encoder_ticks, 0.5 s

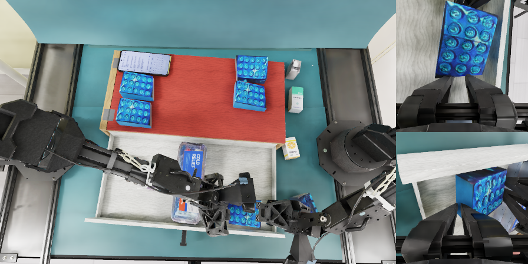R joints 44 -2 44 -39 37 -12, -173 -177 72, 9 47 -88, 4 88 47, 0. L joints -17 31 -3 -9 32 -16, -175 -77 64, -22 -45 -86, -96 -5 27, 17. Camera -163 5 806, 28 0 -96, 2 -100 1
2552,2031,2546,1599,2472,1912,0,1855,2396,2015,1942,2417,1861,17

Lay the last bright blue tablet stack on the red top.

2556,2013,2547,1575,2483,1922,0,1858,2368,2025,1948,2401,1862,17
